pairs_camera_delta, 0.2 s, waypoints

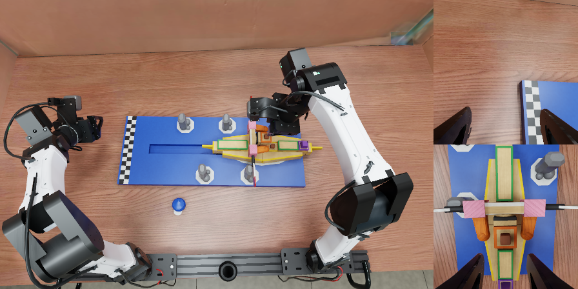R 147 -47 769, -27 32 91, 2 -94 34, 39. L -374 -71 841, 14 -44 89, 99 -3 -17, 62. Camera 909, 0 -36 -93

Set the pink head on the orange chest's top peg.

R: position x=-1 y=+0 z=+8 rotation rx=+0.1 ry=+1.0 rz=-1.3 grip=+1 | L: position x=-55 y=-32 z=+24 rotation rx=-0.8 ry=-4.8 rz=-1.5 grip=+1
